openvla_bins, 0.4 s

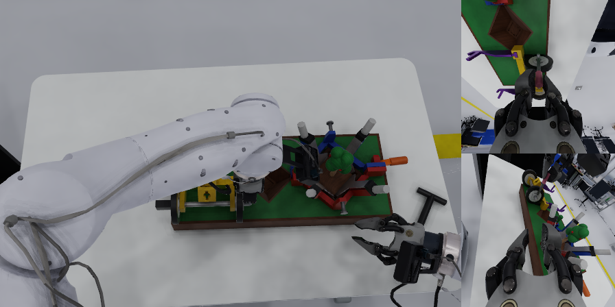R 243 149 874, -93 -22 29, 21 -98 -8, 22. L 34 70 881, 1 41 91, 0 91 -41, 13. Camera 1019, 0 -39 -92

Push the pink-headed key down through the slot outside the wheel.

128 128 128 128 128 128 53 128 130 133 128 127 131 0
